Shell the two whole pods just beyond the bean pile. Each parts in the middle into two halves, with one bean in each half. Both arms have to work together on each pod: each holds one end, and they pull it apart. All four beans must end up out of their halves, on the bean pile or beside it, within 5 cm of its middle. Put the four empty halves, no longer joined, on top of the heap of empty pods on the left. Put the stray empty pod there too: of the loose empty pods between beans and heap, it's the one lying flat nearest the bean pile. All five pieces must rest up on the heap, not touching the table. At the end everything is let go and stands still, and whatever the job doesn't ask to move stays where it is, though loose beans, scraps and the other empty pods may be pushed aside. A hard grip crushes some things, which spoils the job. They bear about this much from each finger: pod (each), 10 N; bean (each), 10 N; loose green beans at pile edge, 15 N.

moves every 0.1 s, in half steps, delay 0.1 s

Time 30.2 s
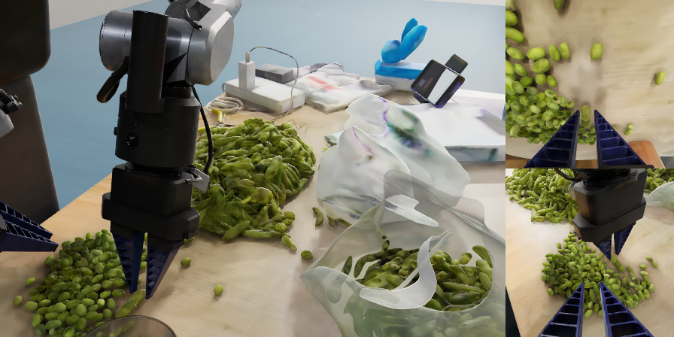C528 R445587366563564543556500417022e364496301 L467607366489596476590500457020e484526449

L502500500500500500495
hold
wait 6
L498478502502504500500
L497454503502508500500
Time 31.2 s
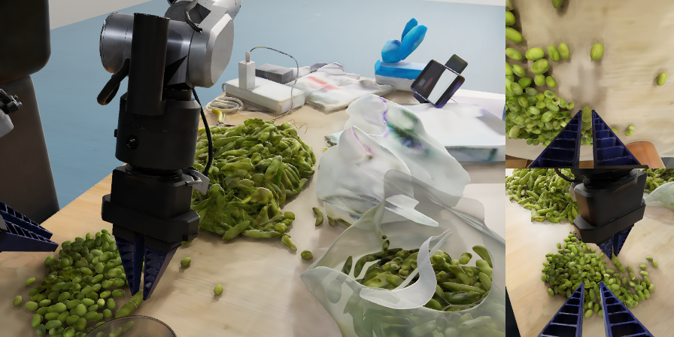C528 R445587366563564543556500417022e364496301 L467607366489597477590500456015e484526449

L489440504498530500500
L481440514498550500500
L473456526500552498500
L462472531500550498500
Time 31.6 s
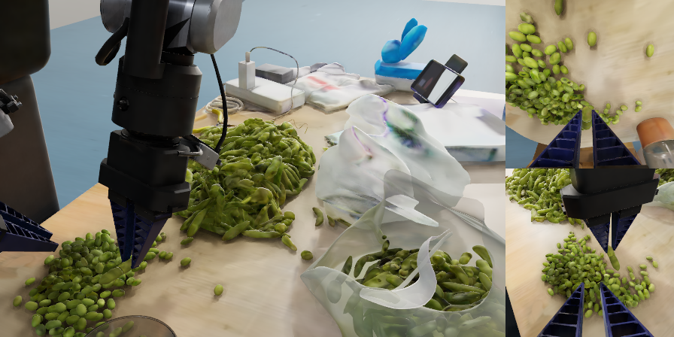C528 R445587366563564543556500417022e364496301 L464596369483597480576500435015e488521449

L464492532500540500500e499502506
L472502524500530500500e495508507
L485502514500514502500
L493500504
